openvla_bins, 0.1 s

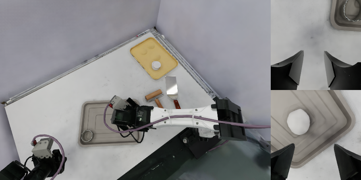R -33 144 667, -35 1 94, 62 -74 24, 85. L -354 322 581, -6 -17 98, 99 -11 4, 46. Camera 759, 0 -36 -93

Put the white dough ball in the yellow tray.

124 129 134 127 122 106 244 127 133 127 125 129 128 130
